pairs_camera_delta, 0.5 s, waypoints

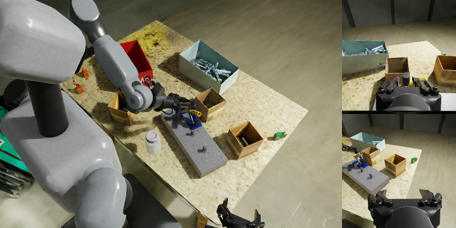R 222 287 788, 32 -23 92, 92 30 -25, 89. L 87 -46 1119, 73 1 69, 50 68 -54, 37. Camera 1045, 0 -61 -79

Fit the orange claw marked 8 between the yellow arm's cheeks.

L: position x=-10 y=+2 z=-6 rotation rx=-0.1 ry=-0.2 rz=+0.3 grip=+1
